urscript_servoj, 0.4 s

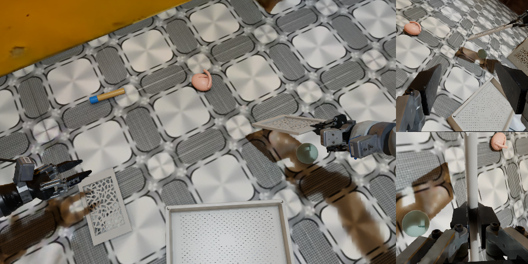R joints 53 34 -127 96 20 11 -9, 524 -258 311, 43 45 -79, 77 27 58, 9. L joints 130 -40 -76 -107 -67 16 56, 306 344 413, 61 -72 -34, -53 -69 49, 58. Camera 109 38 1167, 39 4 -92, 11 -99 0
servoj([0.9242, 0.5972, -2.2169, 1.6782, 0.3524, 0.2004, -0.1542]) # right
rq_move(232) # right
servoj([2.2719, -0.6912, -1.3344, -1.8679, -1.1644, 0.2802, 0.9859]) # left
rq_move(109) # left

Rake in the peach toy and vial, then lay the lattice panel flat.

servoj([0.7396, 0.5108, -2.1414, 1.6388, -0.0863, 0.4763, 0.2111]) # right
rq_move(255) # right
servoj([2.0425, -0.5308, -0.9299, -1.6866, -1.3092, 0.2581, 1.0674]) # left
rq_move(139) # left
